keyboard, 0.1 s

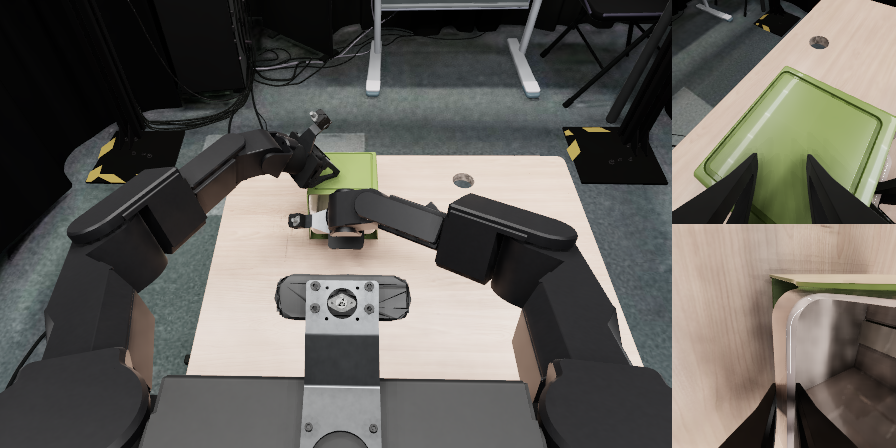R 0 790 643, 1 87 49, 2 -49 87, 14. L -32 706 739, 66 63 41, 51 1 -86, 37. Camera 846, -2 77 64, 100 3 0

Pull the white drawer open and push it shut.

R> r1 x14
